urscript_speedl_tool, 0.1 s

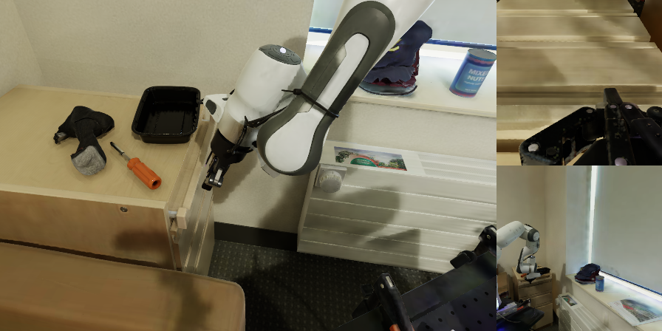R -63 527 517, -37 93 4, -10 0 -100, 0. Camera 483, 4 67 74, 100 -5 0

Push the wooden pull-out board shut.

speedl(in_tool([-0.033, 0.001, 0.013, 0.00, 0.00, 0.03]), a=5)
rq_move(254)
